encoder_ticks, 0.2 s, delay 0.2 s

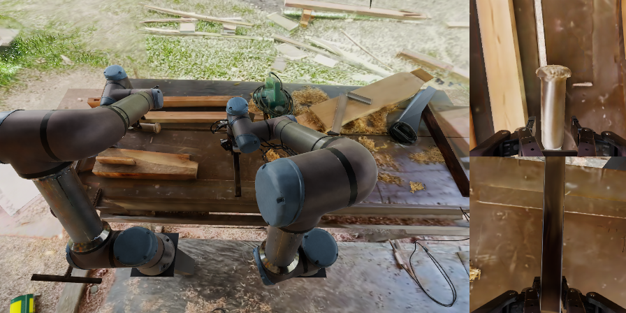R joints 106 -77 117 -130 -90 13, 437 -25 62, 0 0 -100, -6 100 0, 30. L joints 92 -64 99 -124 -89 -80, 603 452 58, 0 2 -100, -99 13 0, 52. Camera -109 -12 970, 50 -1 -87, 0 -100 1
3253,1167,3383,574,1027,2198,30,3097,1318,3172,632,1035,1141,52

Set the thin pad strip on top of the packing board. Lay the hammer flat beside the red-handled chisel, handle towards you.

3183,1155,3456,513,1027,2235,0,3100,1354,3192,580,1020,1144,53
